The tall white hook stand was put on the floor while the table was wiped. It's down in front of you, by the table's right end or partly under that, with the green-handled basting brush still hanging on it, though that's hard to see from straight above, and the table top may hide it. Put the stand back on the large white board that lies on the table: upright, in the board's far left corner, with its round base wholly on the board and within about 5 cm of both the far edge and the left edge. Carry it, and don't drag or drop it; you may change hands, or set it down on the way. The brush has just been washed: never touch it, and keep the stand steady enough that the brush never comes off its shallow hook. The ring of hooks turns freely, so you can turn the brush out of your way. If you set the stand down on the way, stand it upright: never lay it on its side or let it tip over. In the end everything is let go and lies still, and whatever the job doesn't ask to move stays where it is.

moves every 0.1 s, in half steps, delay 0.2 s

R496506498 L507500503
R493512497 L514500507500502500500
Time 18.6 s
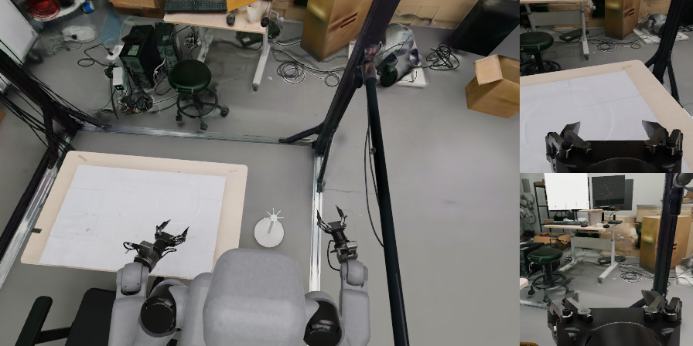C565 R579787341481527594598500520088e577756181 L417787323530557576593499464089e405739176

R484532492497500501495 L529498514497506501495e463496518
R477546489496500500495 L537498520497506501495e449494527
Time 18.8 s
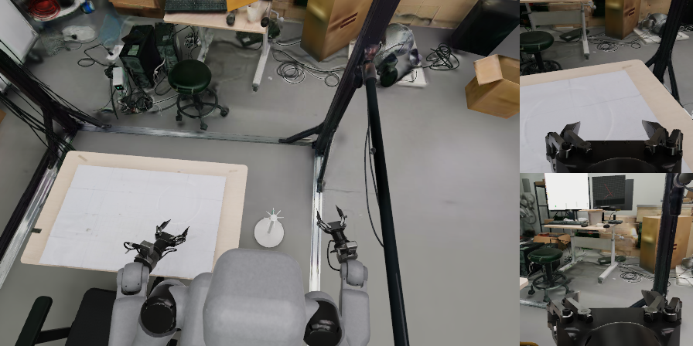C565 R578788341481527594598500520088e577756181 L419788323530558576593498464089e404739177

R464566483494498499491 L543498521499508502492
R459578478494498499494 L544500519497508501494
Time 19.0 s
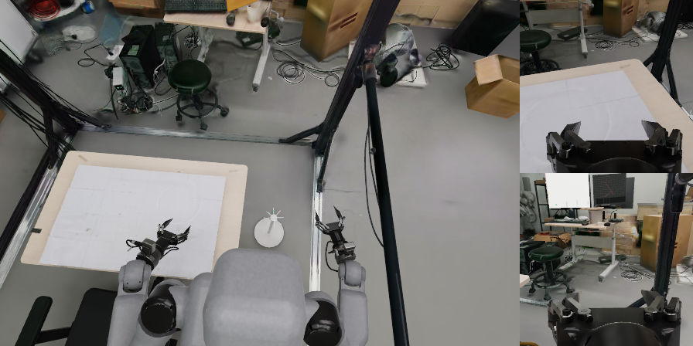C565 R576792340481529594598500520085e576756181 L421787326531559575593499462085e400739179

R450596474493498501491 L543498521499508502492
R445606471491498500493 L542496522499508502495e448498539
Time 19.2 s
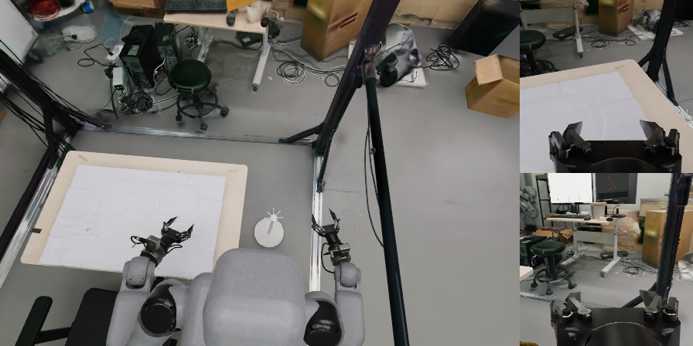C565 R572800338480531593598499521080e574757180 L426788327533560573592499460080e397740182

R441612470489498499490 L543498521497508501492e439490544
R442610472491498500493 L544500519497508501494
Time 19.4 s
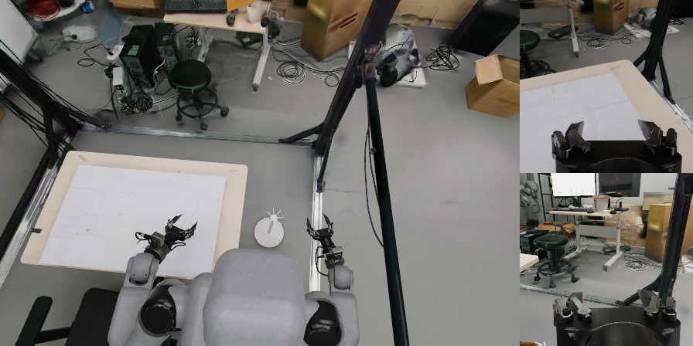C565 R568808335480533592598499522076e572758180 L428788329534560573591499459077e394741185

R442610472491498500491 L544498519499508502492
R442612472491500500494 L543496521499508502495e448498553
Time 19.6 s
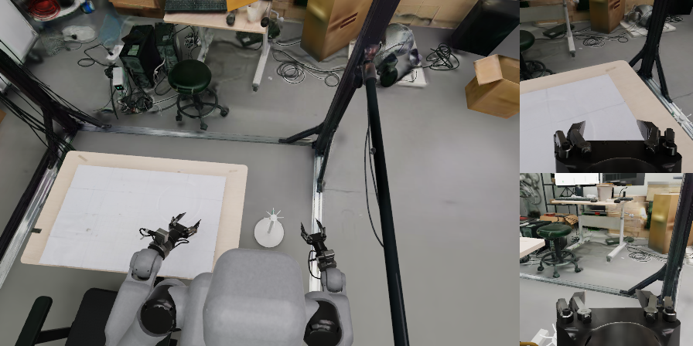C565 R560822332479537591597499523069e569759180 L433788331535562571590499456072e388741190

R441612474491500500491 L542496522499508502492e440490560
R440612473491498500493e492522525 L542500518497508501494
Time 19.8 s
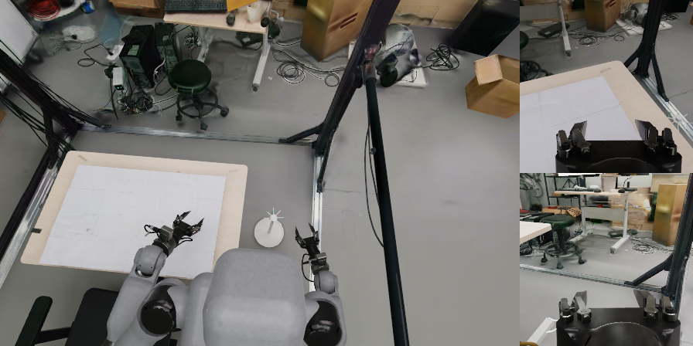C565 R555833329479539589597500523064e565762181 L437788334536562570589499454068e383742195

R443612480492498498490e500526533 L542500518497508501492
R443616484492496498493 L542498520499508502494e446486572
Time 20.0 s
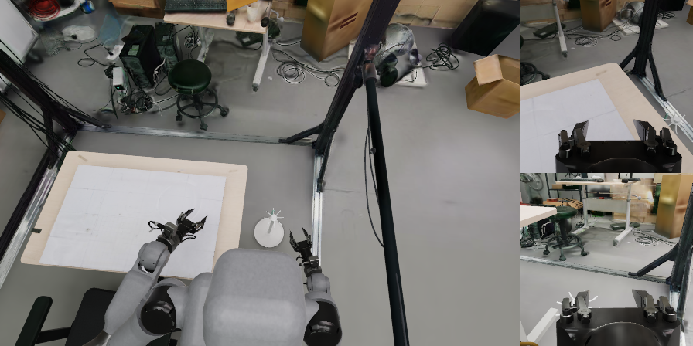C565 R550841327479541588597500523060e564764183 L440788335537563568588500452064e379742200

R444616496492498498491 L540500519499508502492
R447618504492498498494 L540502519497508501494
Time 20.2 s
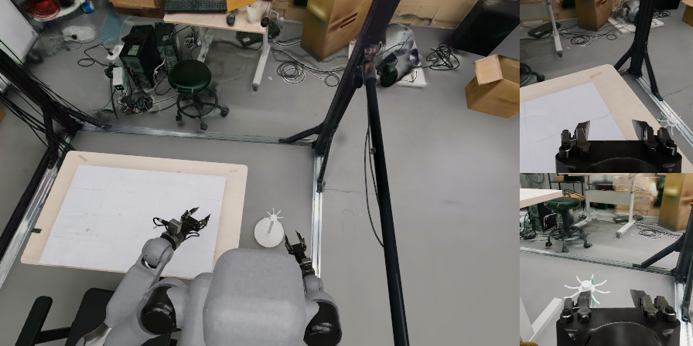C565 R543856324478544587597500525053e562767187 L445787338539563567586500450059e375742208

R457604520496498500491e495542575 L540502519497506501492e454480587
R470592530496500500493e503540581 L539500521498508504494e458476588
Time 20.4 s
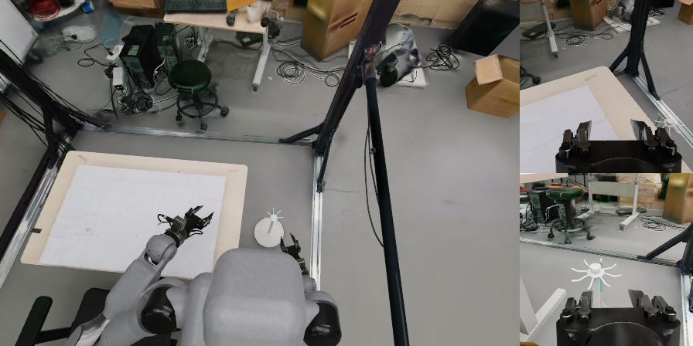C565 R537867325477547585597500526048e560772193 L450788340541564565585499448054e370740215

R482570533498500499495 L540502519498508504500
R487552536 L539500521498508504500
